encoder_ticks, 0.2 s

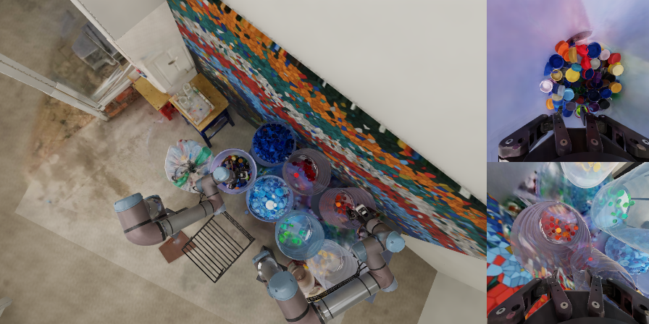R joints 54 -81 82 -97 -68 -68, 609 -535 356, 30 26 -92, -57 82 4, 59. L joints 50 -79 116 -140 -101 45, 473 93 129, 3 -30 -95, 100 8 1, 40. Camera 476 56 1569, 8 4 -100, 43 -90 0
2665,1123,2984,948,1276,1270,59,2617,1154,3364,460,894,2560,40

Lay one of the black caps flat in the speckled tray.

2666,1115,2995,942,1287,1262,58,2619,1160,3370,444,890,2544,40
